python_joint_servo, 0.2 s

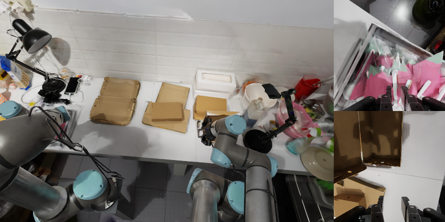R joints 72 -131 150 -123 -70 -107, 309 -167 152, 33 26 -91, -94 1 -34, 34. L joints 129 -85 130 -150 -92 6, 296 700 84, 22 13 -97, -54 84 -1, 20. Camera -165 -1 1015, 57 2 -82, 7 -100 2
right.servo_j([1.259, -2.290, 2.618, -2.155, -1.218, -1.871])
right.gripper.move(0.034)
left.servo_j([2.243, -1.476, 2.273, -2.626, -1.605, 0.103])
left.gripper.move(0.020)

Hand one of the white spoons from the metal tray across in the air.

left.servo_j([2.234, -1.461, 2.290, -2.660, -1.590, 0.075])
left.gripper.move(0.019)
